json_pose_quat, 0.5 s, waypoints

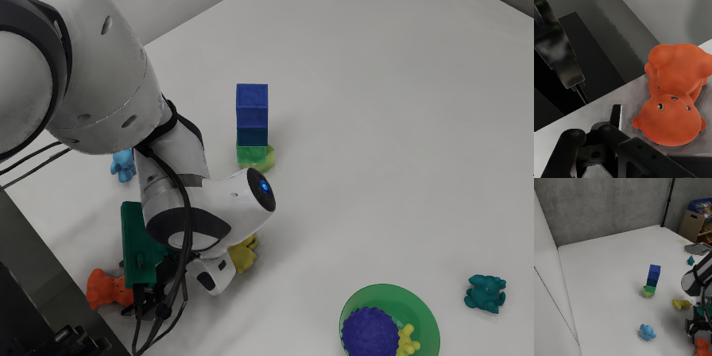R 315 133 19, -62 37 -69, 54 84 -3, 85. Camera 283 -246 831, 38 38 -84, 71 -70 0
{"arm": {"position": [0.315, 0.133, 0.019], "rotation": [0.379, -0.266, -0.881, -0.096], "gripper": 0.085}}

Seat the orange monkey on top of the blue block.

{"arm": {"position": [0.314, 0.133, 0.019], "gripper": 0.045}}
